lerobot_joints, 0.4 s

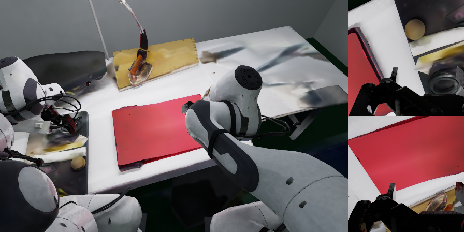R joints 14 -45 5 -162 18 140 0, 373 -68 303, 33 26 -91, -12 97 23, 88. L joints 3 -26 34 -147 15 121 25, 314 461 234, -3 -3 -100, 3 100 -4, 88. Camera -103 -2 957, 58 3 -81, 5 -100 0
{"right_j1.pos": 13.5, "right_j2.pos": -44.8, "right_j3.pos": 5.5, "right_j4.pos": -162.0, "right_j5.pos": 17.7, "right_j6.pos": 139.9, "right_j7.pos": 0.2, "right_grip.pos": 100, "left_j1.pos": 3.2, "left_j2.pos": -26.3, "left_j3.pos": 33.5, "left_j4.pos": -146.6, "left_j5.pos": 14.9, "left_j6.pos": 120.7, "left_j7.pos": 25.3, "left_grip.pos": 100}

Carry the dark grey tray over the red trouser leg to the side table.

{"right_j1.pos": 22.8, "right_j2.pos": -23.8, "right_j3.pos": 14.9, "right_j4.pos": -155.4, "right_j5.pos": 26.9, "right_j6.pos": 156.3, "right_j7.pos": 7.7, "right_grip.pos": 100, "left_j1.pos": 2.5, "left_j2.pos": -6.2, "left_j3.pos": 46.9, "left_j4.pos": -137.2, "left_j5.pos": 7.4, "left_j6.pos": 122.5, "left_j7.pos": 45.6, "left_grip.pos": 100}
